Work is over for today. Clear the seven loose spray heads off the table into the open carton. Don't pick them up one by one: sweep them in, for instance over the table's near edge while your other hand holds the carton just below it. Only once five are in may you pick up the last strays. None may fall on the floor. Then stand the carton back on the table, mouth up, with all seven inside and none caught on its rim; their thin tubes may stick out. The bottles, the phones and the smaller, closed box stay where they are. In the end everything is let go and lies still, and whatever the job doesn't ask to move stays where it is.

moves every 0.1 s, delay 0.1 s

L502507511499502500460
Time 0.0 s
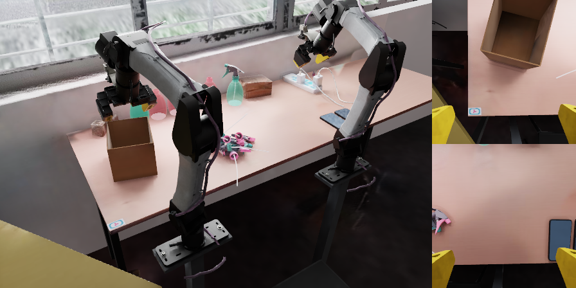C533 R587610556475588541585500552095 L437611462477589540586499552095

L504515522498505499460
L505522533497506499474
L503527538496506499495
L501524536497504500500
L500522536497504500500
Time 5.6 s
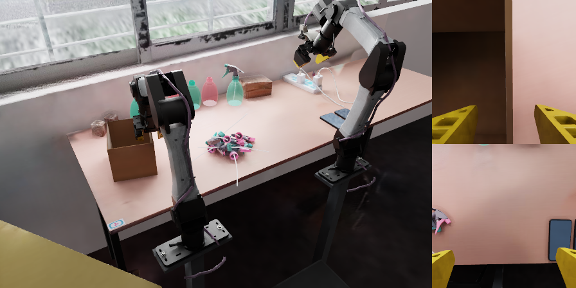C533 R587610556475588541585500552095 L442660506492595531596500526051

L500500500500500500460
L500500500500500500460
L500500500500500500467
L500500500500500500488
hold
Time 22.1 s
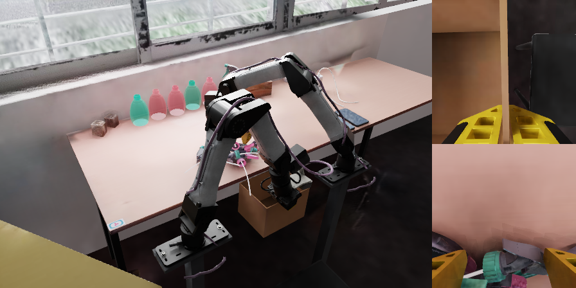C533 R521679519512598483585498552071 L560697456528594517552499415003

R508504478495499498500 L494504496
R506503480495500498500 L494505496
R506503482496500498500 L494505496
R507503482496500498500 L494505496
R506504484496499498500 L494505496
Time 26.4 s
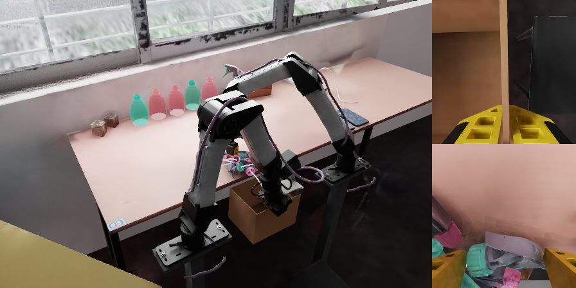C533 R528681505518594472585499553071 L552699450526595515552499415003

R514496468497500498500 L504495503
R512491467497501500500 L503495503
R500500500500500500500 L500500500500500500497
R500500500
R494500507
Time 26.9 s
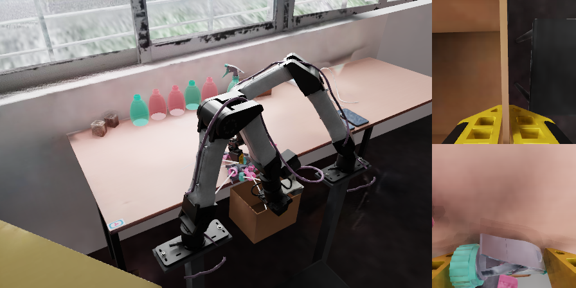C533 R532683498522593470584497554071 L552699451527595516552499415003

R499499505
R500499503
R500499503
R503494498500500500500 L497500498
R506488493499500500500 L493500496
R510488487 L494500496
R514487482 L497497498
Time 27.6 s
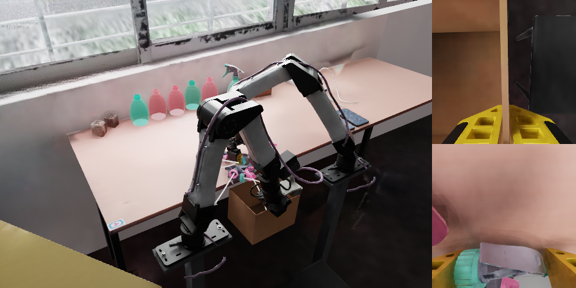C533 R531683498521593470585498553071 L551699450526595515552499415003

R515487477 L502495502
R512487475 L503495502
R507488483499501503500 L503496502
R506489485499502503500 L502497502
R505491487500502503500 L502497502
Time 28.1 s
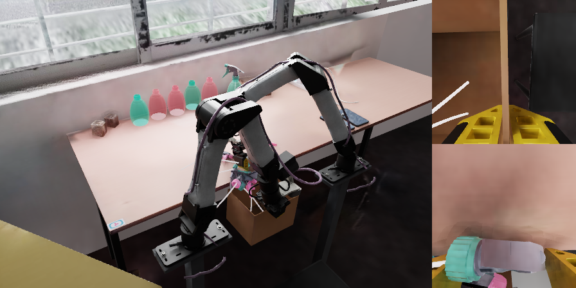C533 R536682491524592469584497554071 L550699449526595515552499415003

R506491487 L502497502
R504490488 L503496502
R503490490500501503500 L503496503
R503490491 L503497502
R505491490 L503496503
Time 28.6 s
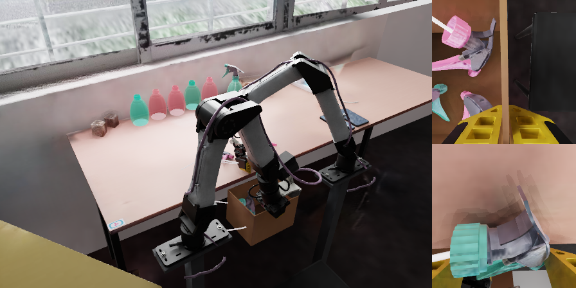C533 R538682487523592469584497554071 L550699449526596515552499415003

R505490490 L503496503
R505490490 L503497503
R503490493 L503497502
R501491495 L503496503
R501491497 L503496503
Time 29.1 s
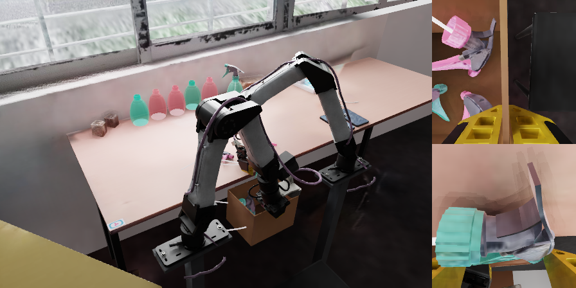C533 R539681484523592469584497554071 L550699449526596515552499415003

R501491498 L503497502
R501491498 L503496502
R501491498 L503496502
R501491498 L503496503
R501491498 L503496503
R501491498 L503496502
R501492498 L503496503
R502495498 L503496503
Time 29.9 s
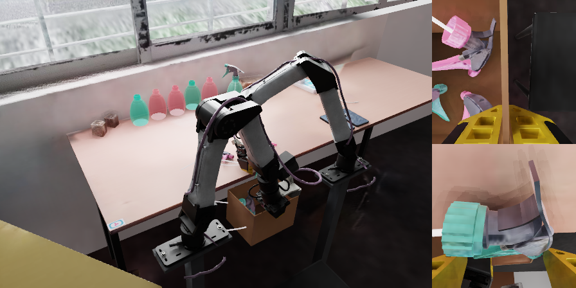C533 R539680484521593469585499553071 L550699449526596515552499415003

R502499499 L503497503
R503501499 L503497502
R502501500 L503496502
R502501500 L503496503
L503497503
L503496503
L503496503
L503496502
L503496502
L503496503
L503496503
L503496502
L503497502
L503496503
R497488503500500499488 L503496503
R493475506500500499488 L503496502
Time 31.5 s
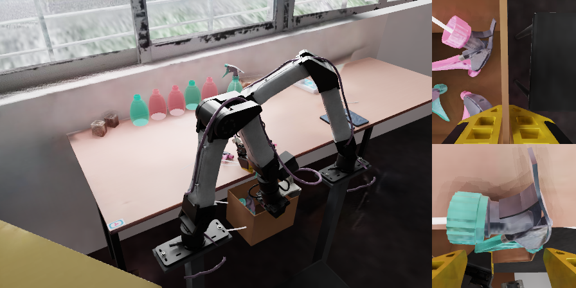C533 R539679484520593469585499553068 L550699449526596515552499415003

R480460515503499502493 L503497502
R469451522505498505500 L502497502
R467464529508497506500 L503496503
R470483534511496504500 L503497502
R474500534513495502500 L503497502
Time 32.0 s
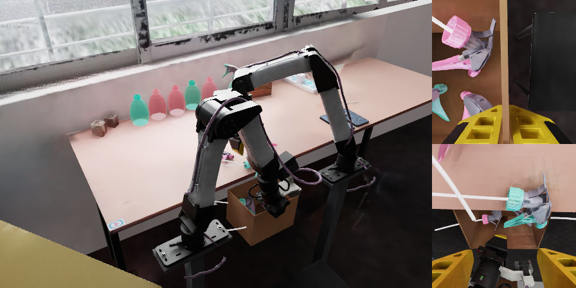C533 R528663488511595472584506553059 L550699449526596515552499415003

R471506535514494503500 L503496503
R465505537515494507500 L503496503
R464504537516494509500 L503497502
R461505538516495510500 L503497502
R457506539517494511500 L503497502
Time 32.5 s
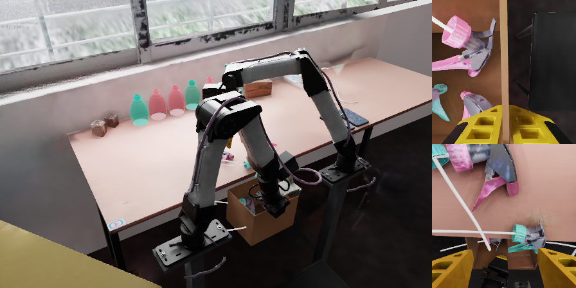C533 R517662498507599487581503558059 L550699449526596515552499415003

R455506539517495512500 L503497503
R454506541517495513500 L503497503
R453505542517495513500 L502497502
R453504541517495513500 L503497502
R451503542518494514500 L503497502
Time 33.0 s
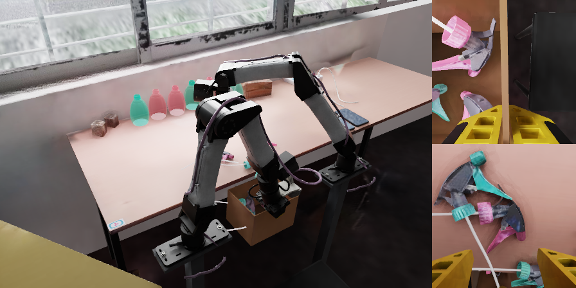C533 R505663509496600502578502563059 L550699449526596515552499415003

R451503542518494514500 L503496503
R451502541518495514500 L502497502
R450502542518495514500 L503497502
R449502543519495514500 L502497502
R450502542518495514500 L503497503
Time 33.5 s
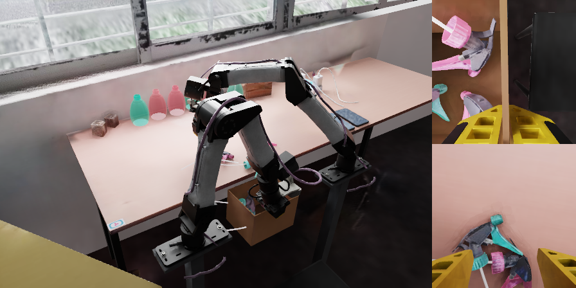C533 R491664519482597517573502568059 L550699449526596515552499415003

R463515532512497509500 L503497502
R476528522507498503500 L502497502
R489531511502499499500 L503496503
R496529503499499497500 L503496502
R501522498497499497500 L502497502
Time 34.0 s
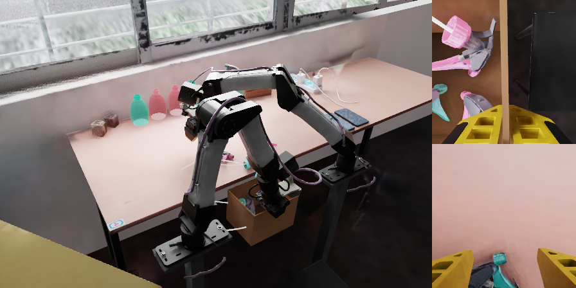C533 R484672525479595523571499571059 L550699449526596515552499415003

R506520494495500496500 L503496503
R512521490494500494500 L503497502
R515518487493500493500 L503497502
R517512484493501493500 L502497502
R518505482492501494500 L502497502
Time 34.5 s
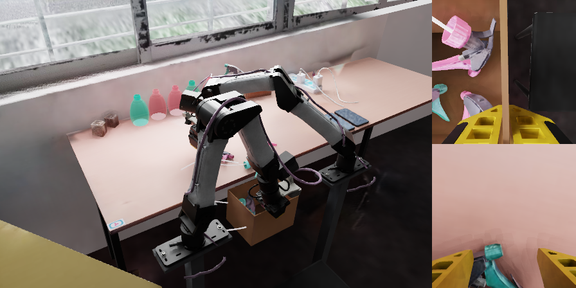C533 R489678521488598515570498571059 L550699449526596515552499415003

R521502478492501494500 L502497502
R526502473491500492500 L503497502
R528502470491500491500 L503496503
R529503470491500490500 L502497502
R522503479493500492500 L502497502
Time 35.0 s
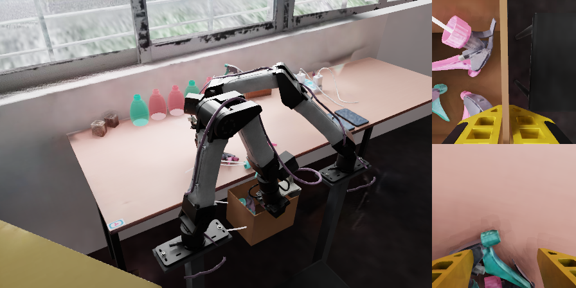C533 R497678513495600506571499571059 L550699449526595515552499415003

R521504481494500493500 L502497502
R519503484495500494500 L502498502
R520503483495500493500 L502498502
R515503486496500494500 L502498502
R513503488496500495500 L502498502
